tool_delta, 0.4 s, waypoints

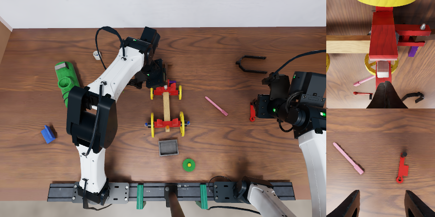R 323 587 229, 1 86 51, 100 0 -1, 40. L 3 677 349, 44 90 0, -3 2 100, 0. Camera 794, 0 94 34, 100 0 0

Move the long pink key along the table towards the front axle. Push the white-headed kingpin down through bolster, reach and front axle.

R500500501500500500499 L499500507501501500500
